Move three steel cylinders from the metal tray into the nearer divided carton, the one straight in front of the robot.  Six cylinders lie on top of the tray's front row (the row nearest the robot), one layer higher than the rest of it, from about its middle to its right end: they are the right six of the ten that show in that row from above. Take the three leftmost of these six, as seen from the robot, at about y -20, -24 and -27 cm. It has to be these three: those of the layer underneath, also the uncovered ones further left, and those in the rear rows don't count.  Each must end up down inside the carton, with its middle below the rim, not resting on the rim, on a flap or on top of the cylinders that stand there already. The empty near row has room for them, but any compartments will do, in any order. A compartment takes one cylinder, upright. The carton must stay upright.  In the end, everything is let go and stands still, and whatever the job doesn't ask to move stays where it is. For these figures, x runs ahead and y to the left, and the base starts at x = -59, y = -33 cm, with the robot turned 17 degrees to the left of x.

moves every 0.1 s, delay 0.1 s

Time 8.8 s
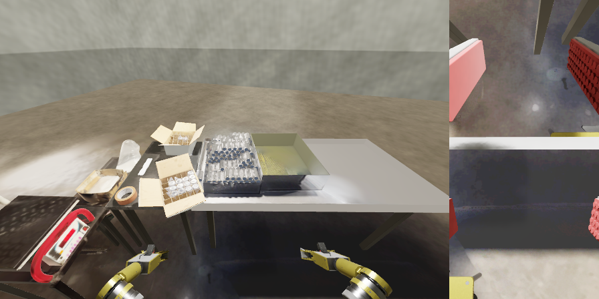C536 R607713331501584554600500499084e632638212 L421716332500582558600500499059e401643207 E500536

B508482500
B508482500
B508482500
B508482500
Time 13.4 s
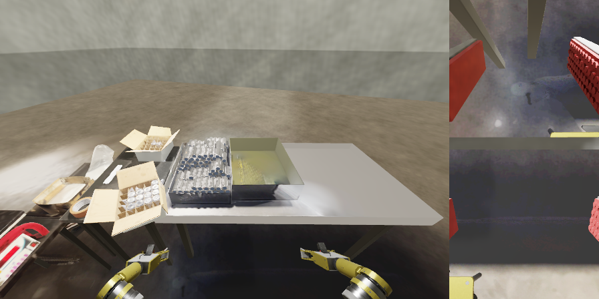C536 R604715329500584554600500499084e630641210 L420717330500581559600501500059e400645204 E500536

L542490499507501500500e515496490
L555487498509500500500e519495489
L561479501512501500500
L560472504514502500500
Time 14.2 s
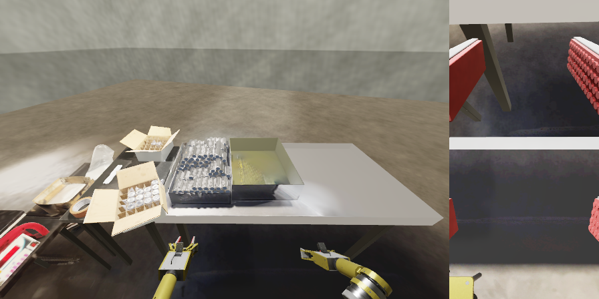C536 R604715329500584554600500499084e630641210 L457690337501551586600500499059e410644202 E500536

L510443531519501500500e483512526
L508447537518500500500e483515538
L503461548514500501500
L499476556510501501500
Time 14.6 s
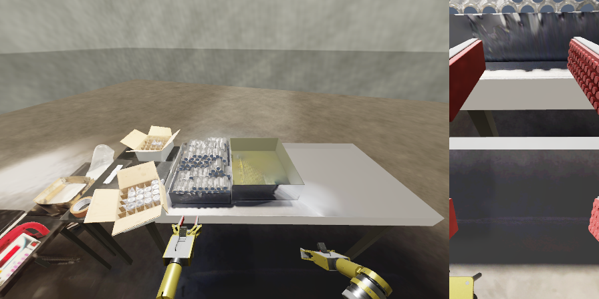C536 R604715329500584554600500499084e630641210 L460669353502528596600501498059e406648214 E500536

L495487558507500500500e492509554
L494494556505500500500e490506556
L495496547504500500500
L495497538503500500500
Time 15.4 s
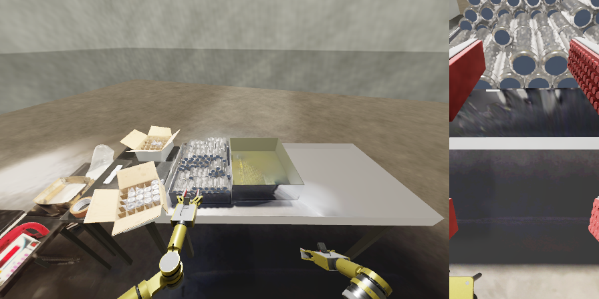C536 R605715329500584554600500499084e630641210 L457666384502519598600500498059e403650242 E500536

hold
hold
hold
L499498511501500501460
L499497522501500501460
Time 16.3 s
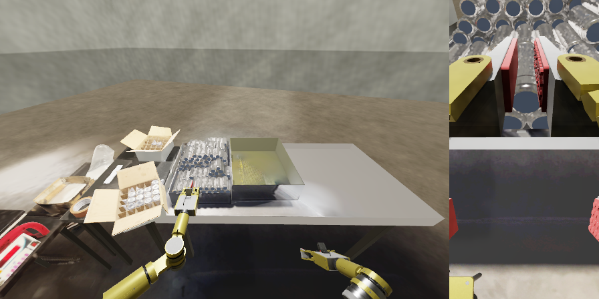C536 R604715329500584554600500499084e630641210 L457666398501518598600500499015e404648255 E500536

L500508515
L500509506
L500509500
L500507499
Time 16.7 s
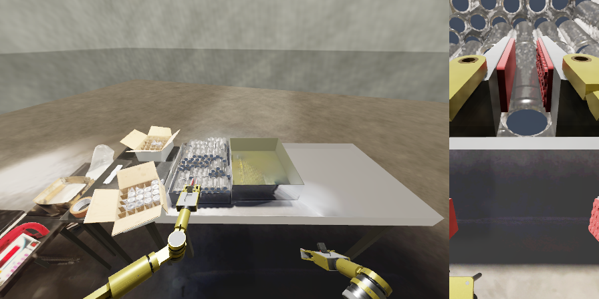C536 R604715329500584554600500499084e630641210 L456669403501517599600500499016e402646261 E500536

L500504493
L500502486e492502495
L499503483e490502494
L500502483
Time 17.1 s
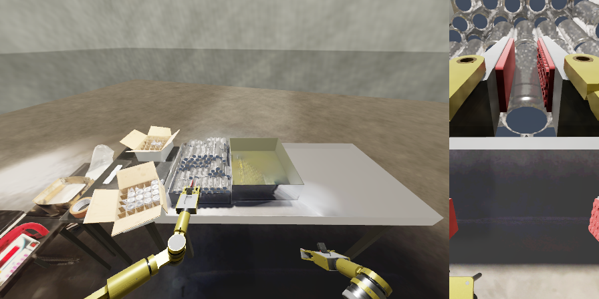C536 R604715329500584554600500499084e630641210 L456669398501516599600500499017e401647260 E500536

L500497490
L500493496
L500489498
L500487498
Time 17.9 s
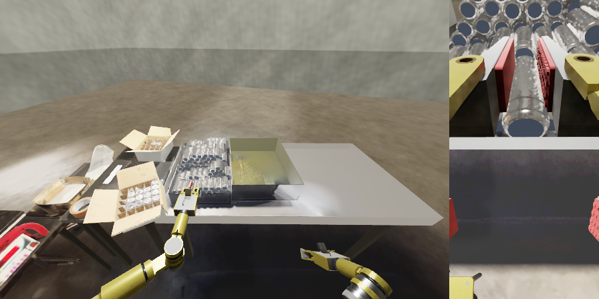C536 R604715329500584554600500499084e630641210 L456665395501517599600501499017e399648256 E500536

L500499493500500500538
L501499485500500500538
L501506485500500500529
L500513488500500500509
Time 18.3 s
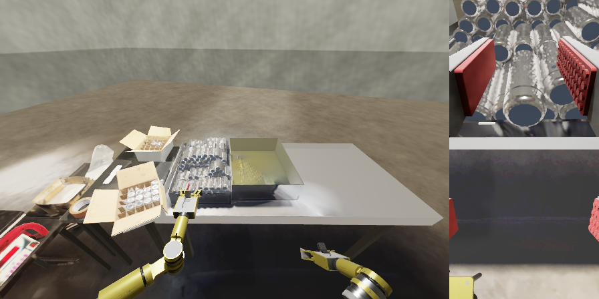C536 R604715329500584554600500499084e630641210 L456666391501517599600500499054e399649254 E500536

L500517495
L500520500
L500516503
L500511503
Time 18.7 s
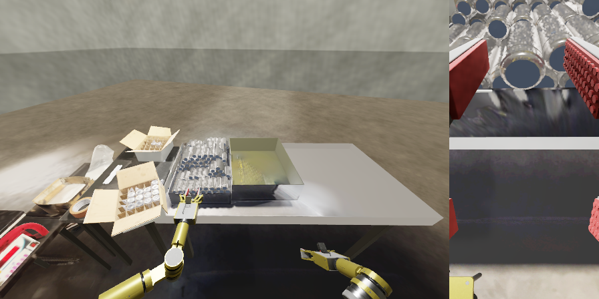C536 R604715329500584554600500499084e630641210 L457674389501517598600500499054e398649254 E500536

L500505502
hold
hold
hold
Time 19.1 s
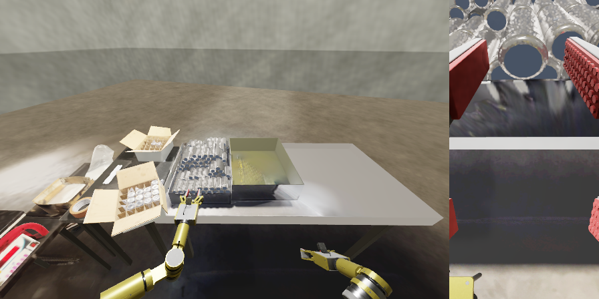C536 R604715329500584554600500499084e630641210 L456675390501517598600501499054e398648255 E500536

L499498500500500500460
L498497500500500500460
L499498500500500500460
L499499500500500500469
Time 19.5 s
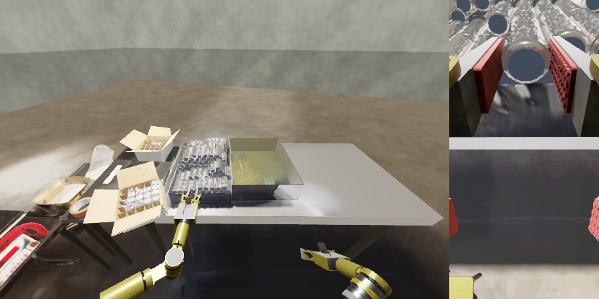C536 R604715329500584554600500499084e630641210 L456674390501517599600501499032e398648254 E500536

L500500500500500500469
L500500500500500500469
hold
L500488501498500500490
L500477501495500500490
L494469498490498498490
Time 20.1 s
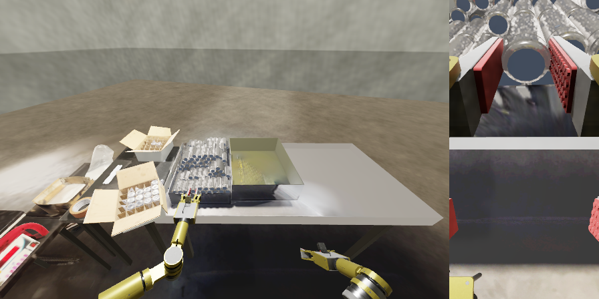C536 R604715329500584554600500499084e630641210 L456671390501521598600502498032e400649253 E500536

L489464496485497498490
L483469494480495496490
L479474492478494495490e519490532
L478474492477494495490e515483549
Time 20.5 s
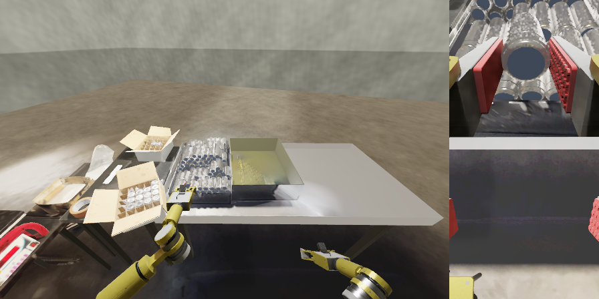C536 R604715329500584554600500499084e630641210 L447660387495549587600499506032e409646258 E500536

L477472494478494497490
L476472494478493496490
L477473493478493496490e514461562
L476475490478493495490e502457562
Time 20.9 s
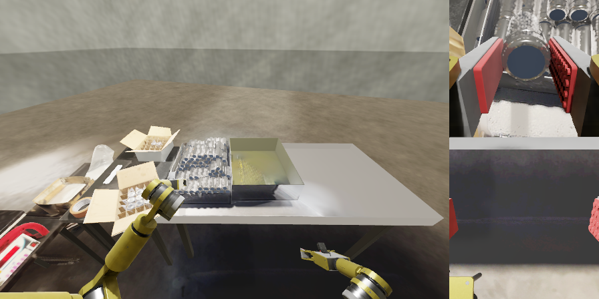C536 R604715329500584554600500499084e630641210 L438651382491577563599499516032e416635279 E500536

L473476490478493495490
L474482487478492494490
L475485484479492494490e491459538
L474490480479492493490e481464533
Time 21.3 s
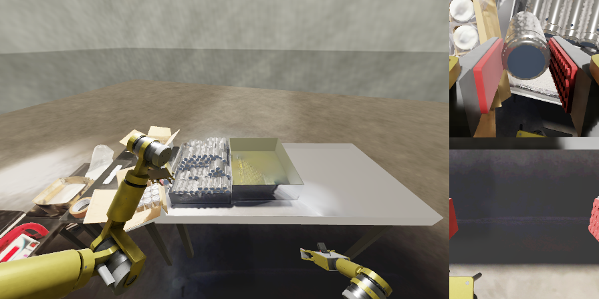C536 R604715329500584554600500499084e630641210 L427645374492595532596499527032e417618298 E500536

L471492478479491493490
L474494479480491493490
L477495481482492494490
L477500483486495495490e474484512
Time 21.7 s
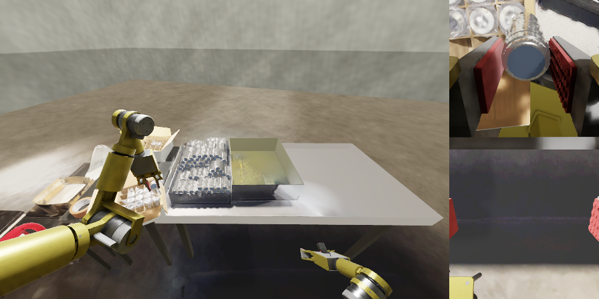C536 R604715329500584554600500499084e630641210 L415643365499600502592500539032e410607307 E500536

L476505484489497495490e469493507
L478506489493499497490
L486505493495500498490
L494502496
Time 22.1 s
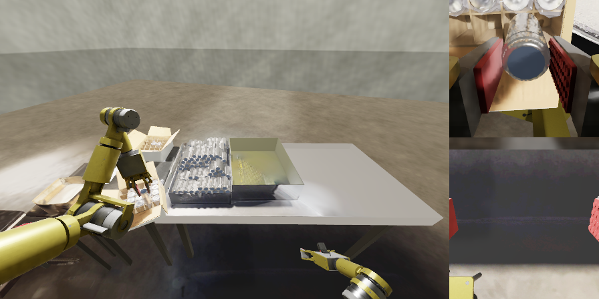C536 R604715329500584554600500499084e630641210 L407645360505599490591500541032e402604310 E500536

L498500499
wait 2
L500503500500499500490
L499508499499498500490
L499506499
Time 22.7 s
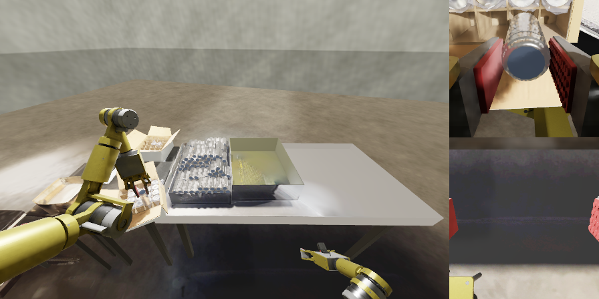C536 R604715329500584554600500499084e630641210 L407647360505599489591500542032e401604310 E500536

L500505499
L500508499499499499490e491503498
L500506499e489502499
L498506499
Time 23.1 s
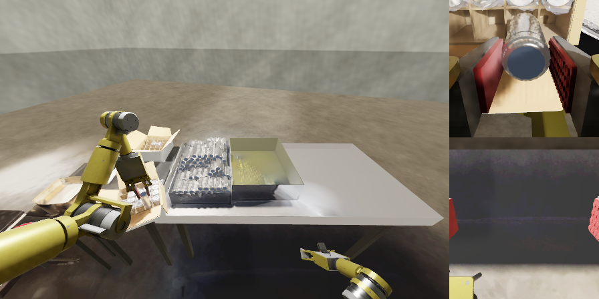C536 R604715329500584554600500499084e630641210 L407650359506599487590500543032e400605309 E500536

L499508500
L500506500
L500506500
L500508500
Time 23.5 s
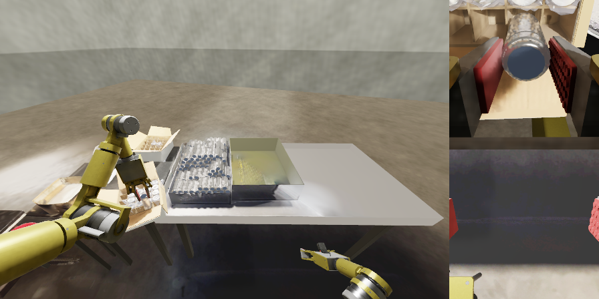C536 R604715329500584554600500499084e630641210 L407652359507599487590500544032e398607308 E500536

L500505499
L499505500e491502499
L499508501e490503498
L498506500
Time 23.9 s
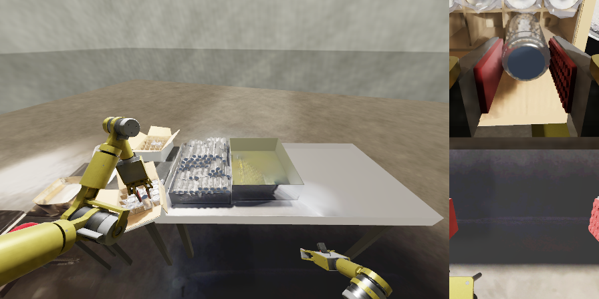C536 R604715329500584554600500499084e630641210 L407655360506599488590500543032e397608308 E500536

L500506499
L500508500
L500505500
L500505500
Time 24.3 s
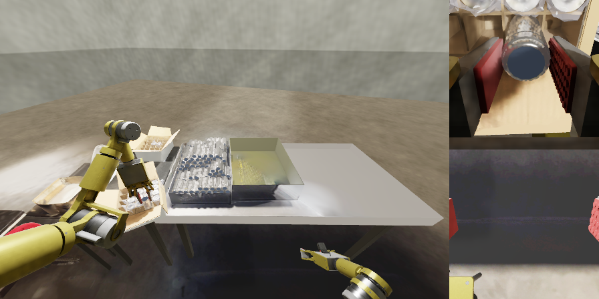C536 R604715329500584554600500499084e630641210 L407658359507599487590500544032e396609307 E500536

L500508500
L500506500
L500506500
L500508500
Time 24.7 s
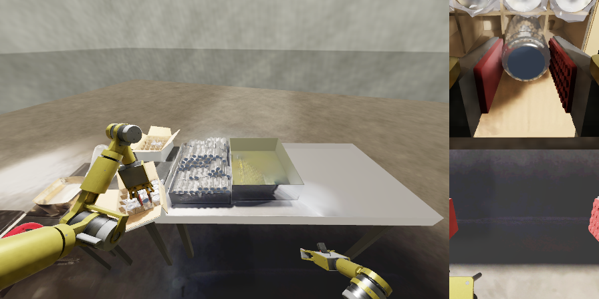C536 R604715329500584554600500499084e630641210 L407660359507599487590500544032e395611306 E500536

L500505500e493502499
L500505500e493501499
L498508500
L499506499
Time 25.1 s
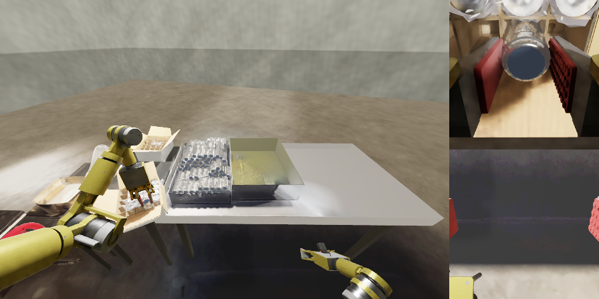C536 R604715329500584554600500499084e630641210 L407663360507599487590500544032e394612305 E500536

L500506500
L500508500
L500505499
L500505500
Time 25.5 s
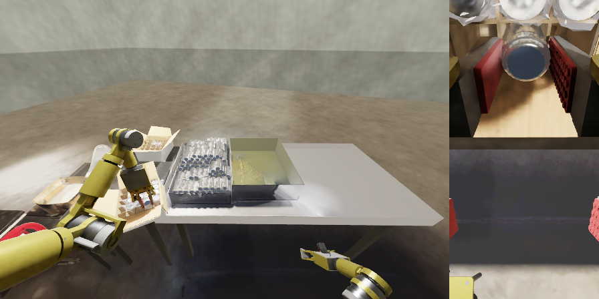C536 R604715329500584554600500499084e630641210 L407666359507599487590500544032e393613304 E500536

L500508501
L500505500
hold
hold
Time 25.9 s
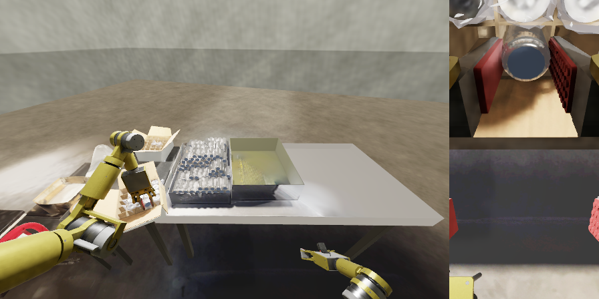C536 R604715329500584554600500499084e630641210 L407668359507599487590500544032e393614304 E500536

hold
L500500500500500500514
L500499500500500500513
L500499500500500500513
L500500500500500500507
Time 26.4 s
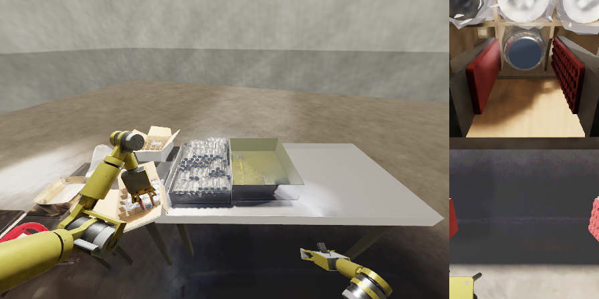C536 R604715329500584554600500499084e630641210 L407668359507599487590500544043e393614304 E500536

hold
hold
L500488500500500500517
L500477500500500500517
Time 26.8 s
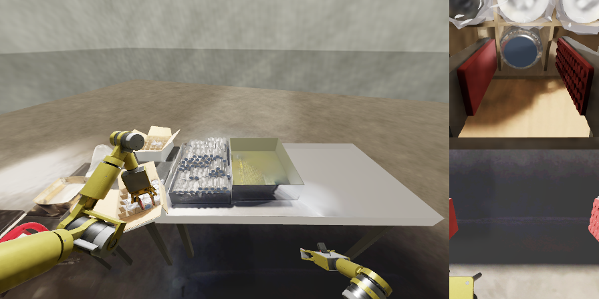C536 R604715329500584554600500499084e630641210 L406666359506599487590500543047e394613304 E500536

L508469507505502502513
L516465513510503503500
L527477520516506505500
L533490525520508507500
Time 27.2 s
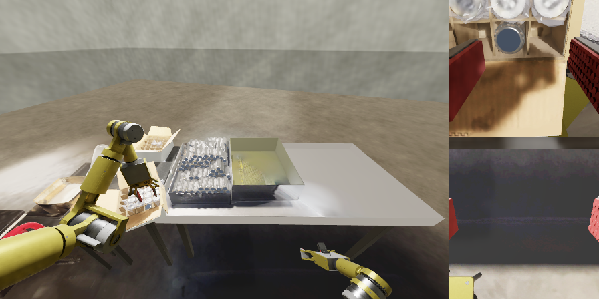C536 R604715329500584554600500499084e630641210 L412653365501600502592498539060e398612305 E500536

L536495524521508508500
L536495523521508508500
L535498520521508507500e497519487
L533500517521508506500e491520485
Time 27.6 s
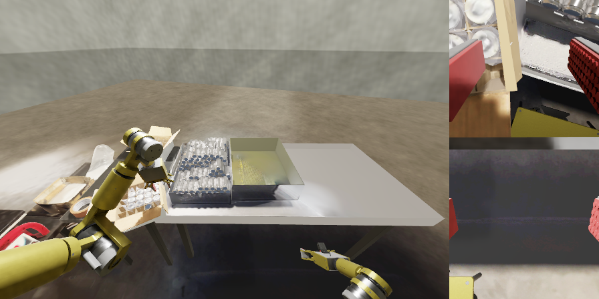C536 R605715329500584554600500499084e630641210 L428651375492594533596498528060e401619300 E500536

L528503512522508506500
L528505508522508505500
L526509503521508505500
L524511501522507504500
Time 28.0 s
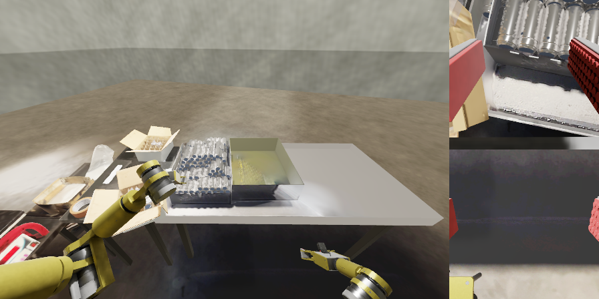C536 R604715329500584554600500499084e630641210 L440652381491576564599498516060e397630290 E500536

L523514497522507503500e489534453
L521516494521508504500e490534446
L521518492521507503500
L520518492521507503500
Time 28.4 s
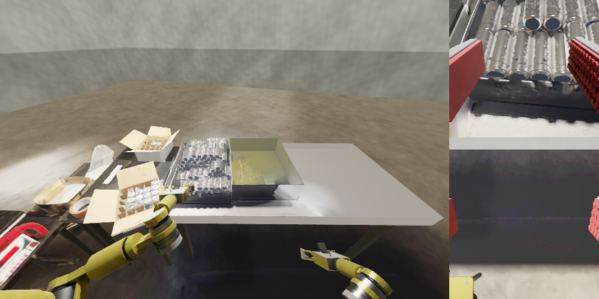C536 R604715329500584554600500499084e630641210 L449656381496549587600497506060e392641273 E500536

L522518496519506504500e496516459
L523518501518504503500e510515464
L523519504513502501500
L523517509510501502500
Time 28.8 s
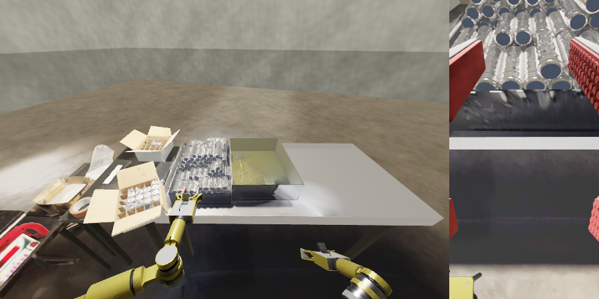C536 R604715329500584554600500499084e630641210 L459664380501526597600500499060e392647260 E500536

L518509509507500501500e525504491
L513506506505500501500e523505485
L505505502
L501502500
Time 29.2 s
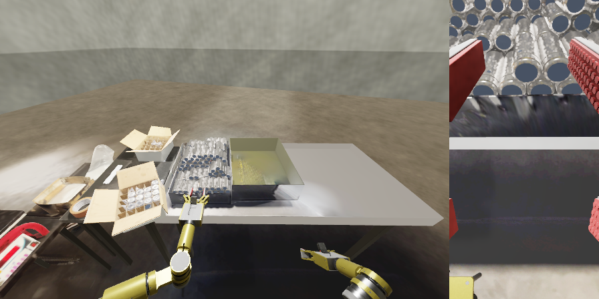C536 R604715329500584554600500499084e630641210 L465666383501517598600501499060e398648258 E500536

hold
hold
L500498511499500499460
L500497522499500499460
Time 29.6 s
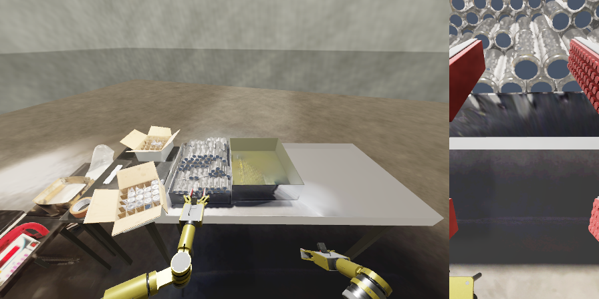C536 R604715329500584554600500499084e630641210 L465666385501518598600501499050e400647259 E500536

L499495532500500500467e513495512
L499496538500500500487e515494516
L499502533
L500506526
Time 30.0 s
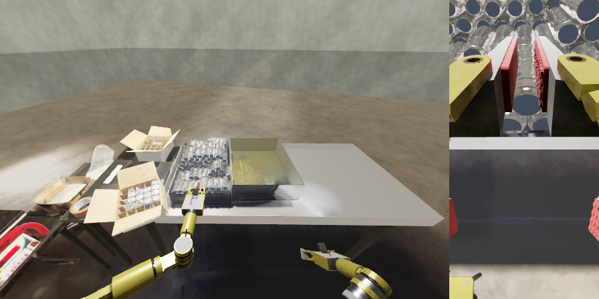C536 R604715329500584554600500499084e630641210 L465666399501518598600500499015e403645265 E500536

L500509514
L499509505
L500509500
L500508499
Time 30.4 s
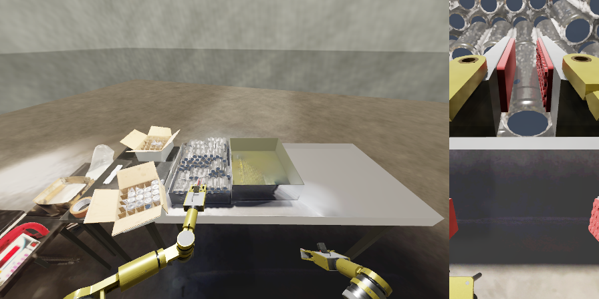C536 R604715329500584554600500499084e630641210 L465669402501518598600500499015e405644268 E500536

L500504493
L500502486
L500502483
L500502483
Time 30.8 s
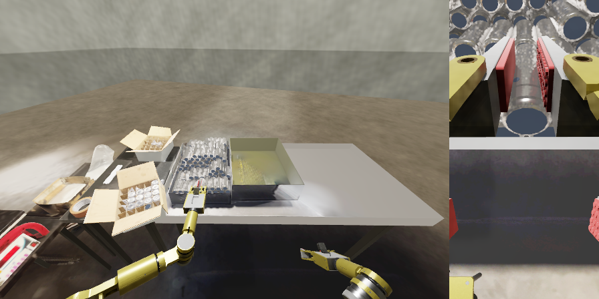C536 R604715329500584554600500499084e630641210 L465669398501517598600500499016e404645266 E500536

L499497489
L499492495
L500489498
L500487499
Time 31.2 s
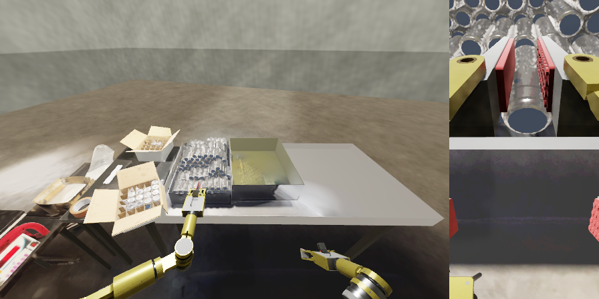C536 R604715329500584554600500499084e630641210 L465667395501518598600500499016e403646263 E500536

L500493499e503501495
Le504501495
hold
hold
